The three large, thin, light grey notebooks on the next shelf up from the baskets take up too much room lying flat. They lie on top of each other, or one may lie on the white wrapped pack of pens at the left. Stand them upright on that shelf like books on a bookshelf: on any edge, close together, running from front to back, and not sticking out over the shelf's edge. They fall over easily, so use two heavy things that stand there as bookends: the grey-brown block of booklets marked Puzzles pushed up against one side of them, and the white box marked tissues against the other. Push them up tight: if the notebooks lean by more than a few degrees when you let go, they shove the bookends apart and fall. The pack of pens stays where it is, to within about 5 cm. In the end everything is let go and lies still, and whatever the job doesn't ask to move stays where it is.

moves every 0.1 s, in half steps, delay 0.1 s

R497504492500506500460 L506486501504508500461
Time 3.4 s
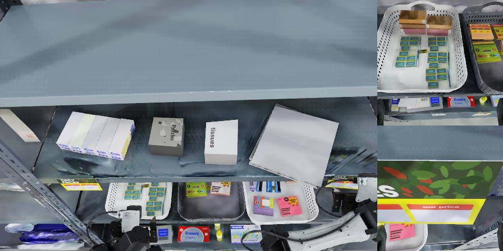C553 R605732355507555583600498493098 L436752346507555583600497494098

R494506484500512502460 L514472503508516497461
R485516471500524502460 L522446504516528496482
R478520462500534502460 L531422505522536494500
R470534459497540506460 L533408505524540498500
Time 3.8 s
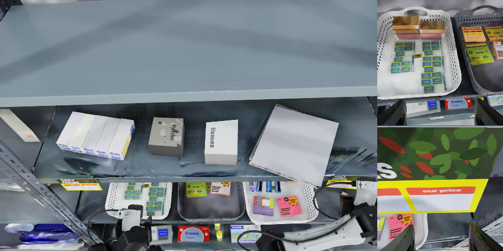C553 R603734352512556582599498487038 L439748346515551585599497485060

R470546463497544508479 L534406503524542502500
R483540473497534510495 L526430503519532506500
R486546477495532515500 L531434505519530510500
R488552479495532515500 L537426507521530512500
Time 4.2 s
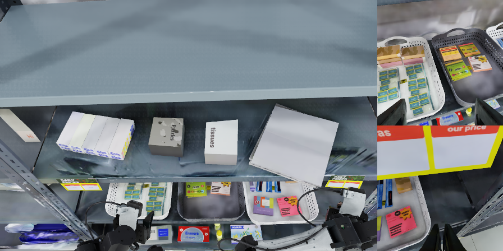C553 R598740347526557578595498470006 L443736347532541586594498466060

R486552481495528513500 L535428505521526510500
R487550485497526510500 L539428506521524514500
R487552489497524508500 L545426508524526516500
R487554491497522512500 L545428508522524518500
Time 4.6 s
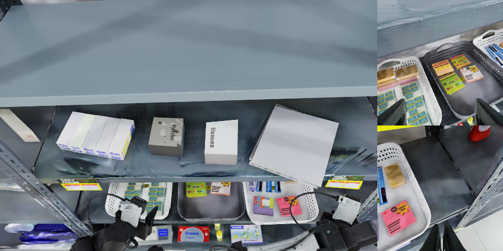C553 R596749345533560573591501458006 L448725348541532585589506455060

R489554491495522513500 L551432511522522522500
R491554491495520511500 L558430515524520524500
R493554493497520508500 L560434514524520524500
R495554492497520508500 L564440518525516526500
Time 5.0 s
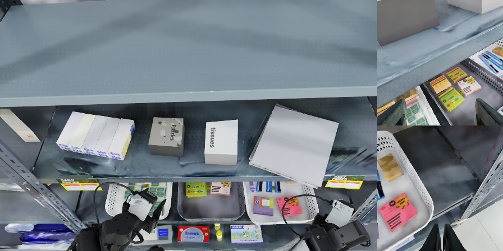C553 R593759344535563569587505451006 L457715350548527583582519447060

R495554494497518508500 L566442520527512526500
R495554494497518508500 L564444522527508526500
R498554496497518506500 L567450524525506530500
R498554498497518506500 L567452524525504528500
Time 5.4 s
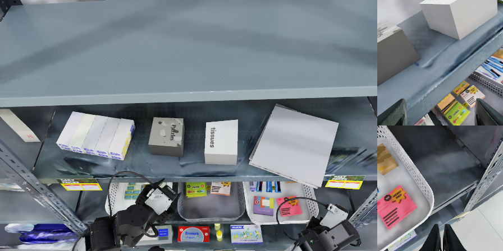C553 R591768344536566565584507446006 L469709353552525582574536443060

R498554498497518506500 L569454524527504528500
R500552496497518506500 L572460521527504528500
R502552498498518504500 L574464519525504528500
R502552498498518502500 L576466519525504528500
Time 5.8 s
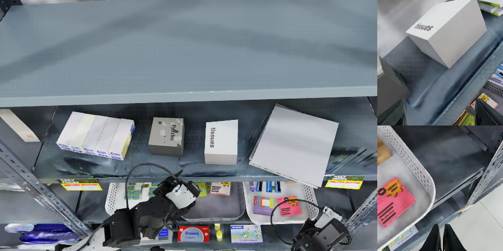C553 R590778345536569562581509442006 L483704356551523583565553445060

R504534498498516502500 L548470514520502518500
R506526495500514502500 L549472507520502516500
R506522499500514500500 L555468505521502514500
R500530502500510500500 L573472507522502520500
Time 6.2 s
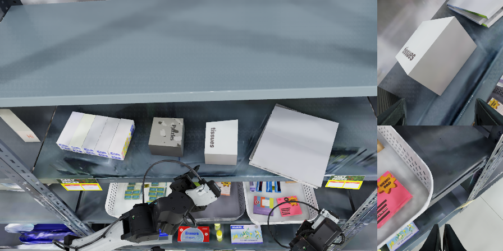C553 R589785345537571560579510439006 L494703358551521583556565449060

R502520500500510500500 L555480509518500518500
R508508497502510498500 L555478505518500516500
R510498497504508496500 L560474500521500514500
R508496499504506496500 L570472497524500516500
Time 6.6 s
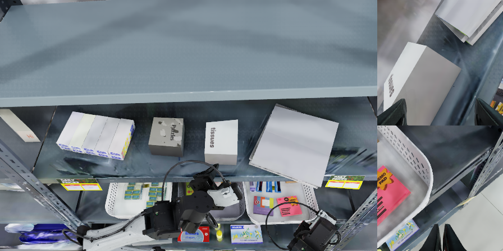C553 R588788346538572559577511437006 L507704359551521584546576453060

R506496499 L548478499519498514500
R506496499 L550480495519498514500
R506496501 L555474491521500512500
R506496501 L573480487522500516500
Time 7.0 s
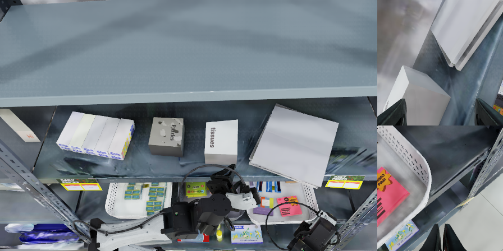C553 R588788346538571558577511437006 L518704358551517584538584460060

R504496500 L553486491517500514500
R504498500 L551486487517498514500
R504498500 L555480483519498512500
R504498500 L572484477523498514500
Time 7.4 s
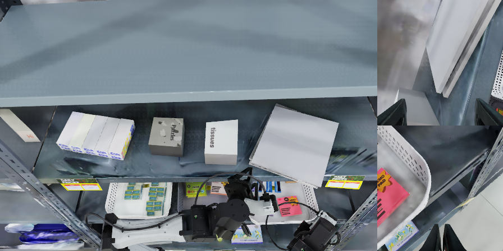C553 R589788346539571559577511436006 L529706356551515585528590467060

R504496500 L553488483517498512500
R504496500 L550492481520498516500
R504496502 L554484479519496512500
R504496502 L570488471523498514500
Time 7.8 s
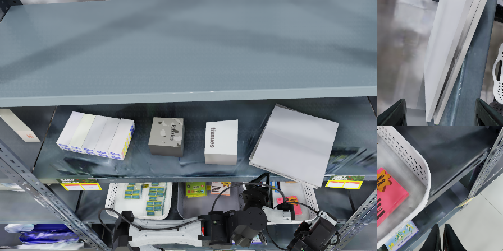C553 R588788346539571558576511436006 L540708353551511585520595476060

R504496500 L552494479517496514500
R504496500 L550498481518494518500
R504496500 L549488483519494512500
R504496500 L552488481519494510500
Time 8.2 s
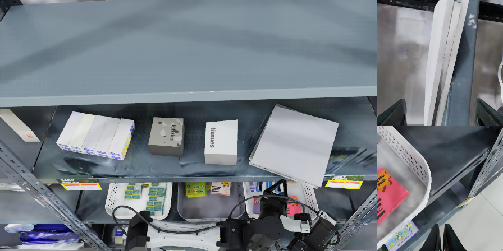C553 R588788346539571559577511436006 L551710349551507586511598485060

R504496500 L547498483517494514500
R504496500 L533494489513494513500
R504496500 L525488494511494509500
R504496500 L524484498508494503500
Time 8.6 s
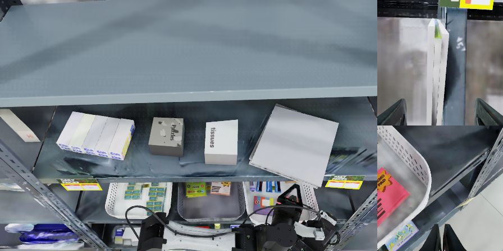C553 R588788346539571559576511436006 L558713347549504587503600493060

R504498500 L524484498508494501500
L522490498506494503500
L520490498506496503500
L520488498506496501500
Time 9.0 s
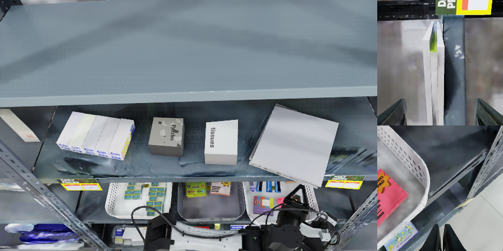C553 R589788345540571558576510436006 L561714347547503588499600497060

L520488498506496499500
L516488498504496500500
L510486499
L506482499
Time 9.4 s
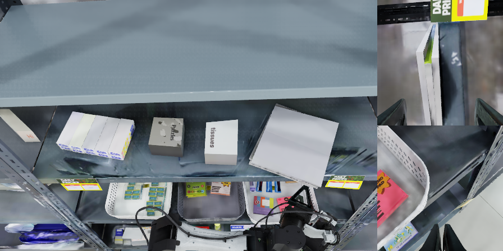C553 R589788346540570559576510436006 L564715347547502588496600500060

L504480500499496494500
L504482500499496494500
L506484497499498494500
L506488497
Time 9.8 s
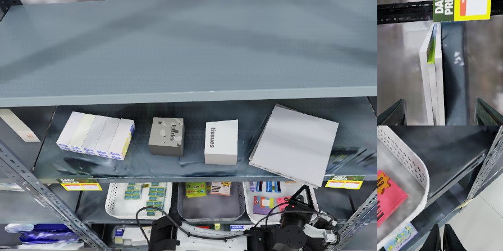C553 R589788346540570559576510436006 L564714347546501589496600501060

L506488497
L506488497
L506488497
L506488497
L504490498
L504492498
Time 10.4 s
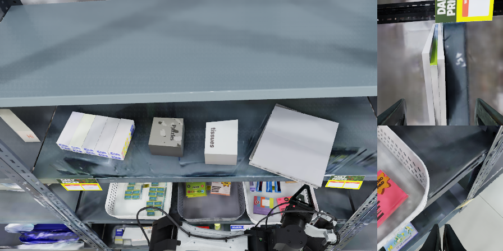C553 R589788346540570559576510436006 L564713347546501589497600501060

L502494498
L502496498
L502496498
L502496498
